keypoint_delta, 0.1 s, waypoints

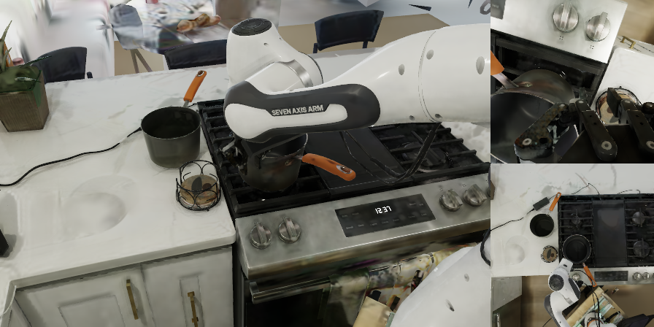R 16 588 726, 2 99 16, -87 10 -49, 34. Camera 757, 0 62 78, 100 -1 0

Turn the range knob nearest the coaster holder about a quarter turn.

R536563412484500508482491535
